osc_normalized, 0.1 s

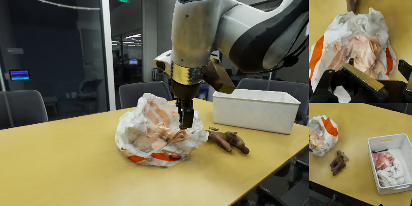R 427 247 171, 45 -25 -86, -78 36 -52, 84. Camera 18 554 351, 86 -44 -26, -46 -89 0

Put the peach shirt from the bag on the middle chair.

[0.036, -0.015, -0.064, 0.002, -0.007, 0.000, -1.00]
